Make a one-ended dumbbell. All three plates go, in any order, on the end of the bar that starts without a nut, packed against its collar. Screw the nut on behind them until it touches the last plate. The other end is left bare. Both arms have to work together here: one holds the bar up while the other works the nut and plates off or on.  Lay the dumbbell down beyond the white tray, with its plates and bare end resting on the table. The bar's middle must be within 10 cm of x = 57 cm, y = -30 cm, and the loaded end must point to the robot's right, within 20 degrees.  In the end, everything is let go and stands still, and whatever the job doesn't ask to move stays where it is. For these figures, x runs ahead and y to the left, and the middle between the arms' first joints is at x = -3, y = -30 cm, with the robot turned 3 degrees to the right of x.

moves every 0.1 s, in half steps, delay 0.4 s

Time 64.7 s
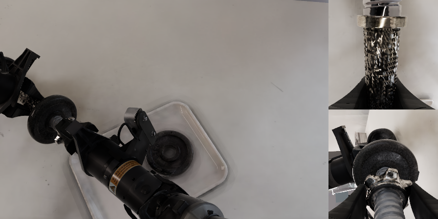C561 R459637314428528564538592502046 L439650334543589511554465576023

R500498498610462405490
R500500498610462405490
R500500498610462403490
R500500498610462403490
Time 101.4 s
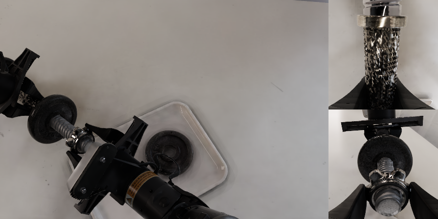C561 R465634310428527564546449573046 L439649334544589511554465577023

R500502500610462405490
R500502500610462405490
R498502500540486465524
R498502500471510525524
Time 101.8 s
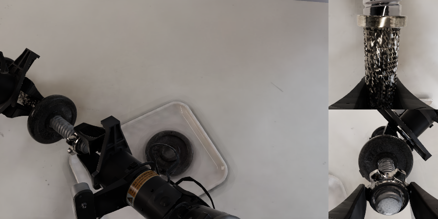C561 R465634310427527563491405531046 L440649334544589510554465576023

R498502500418528572515
R498502500399534588500
R498502500394536593500
R500504500392536593500
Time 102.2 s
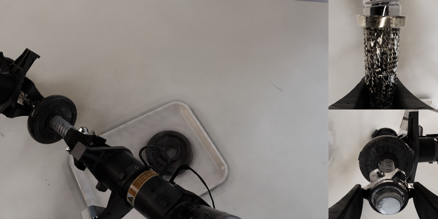C561 R465634309427528563463407498067 L440649334544589510554465576023

R500504500392536593500
R498504500392536593500
R498504500394536593500
R498504498394536593500
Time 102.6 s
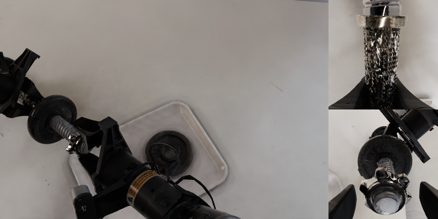C561 R466634310428527564516417554068 L440649334544589510554465576023

R498504498394534593500
R498504498394536595500
R498504500394536595500
R498504500394536593500
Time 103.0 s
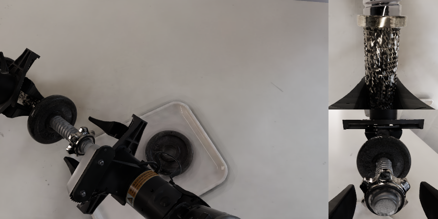C561 R466634310428528564561480577068 L440650334544589510554465576023

R498504500394536593500
R500504500394536593500
R500504500394536593500
R498502500396536592500
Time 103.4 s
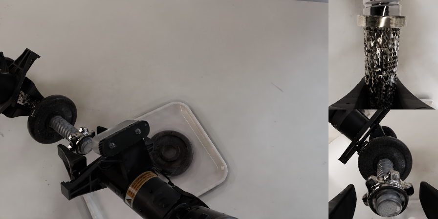C561 R465634309428528564566557549068 L440650334544589510554465576023

R498502500396536592500
R498500500396536592500
R500500502429526564500
R500500502464514534500
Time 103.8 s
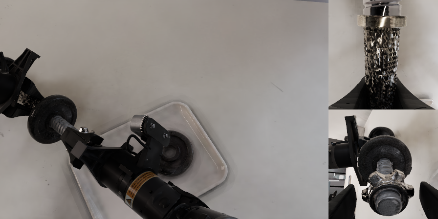C561 R465634309428529563529595489068 L440650334544589510554465576023

R500498502489504511500
hold
hold
hold
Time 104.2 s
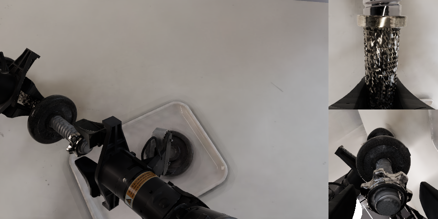C561 R465634309428529563487583446068 L440650334544589510554465576023

R500498502537488472468
R500500502572476442468
R500502502597468419482
R500500500606464409492
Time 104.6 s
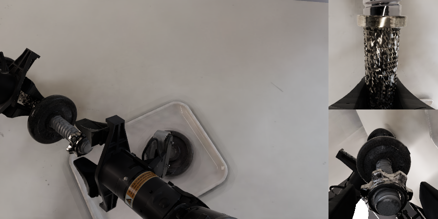C561 R465634309428529563486583445068 L440650334544589511554465576023

R500500500610462407492
R500500500610462407492
R500500500610462407490
R500500498610462405490
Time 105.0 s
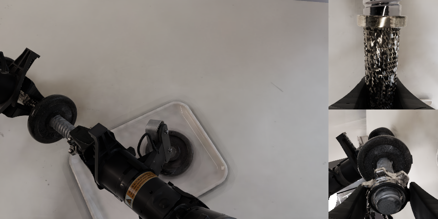C561 R465634309428528564526596486046 L440650334543589511554465576023

R500500498610460405490
R500500498610460405490
R500498498610460405490
R498498496612460405490
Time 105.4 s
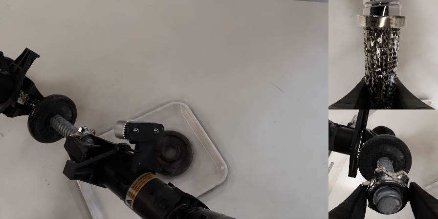C561 R465634309428528564565560546046 L439650334543589511554464576023

R498498496612460403490
R498500496612460403490
R500500498612460403490
R500500498610460405490
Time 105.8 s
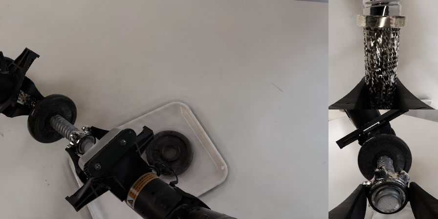C561 R466634309428527564563486576046 L439649334544589511554464577023

R500500498610462405490
R500500498610462403490
R500502498610462403490
R498502498610462403490
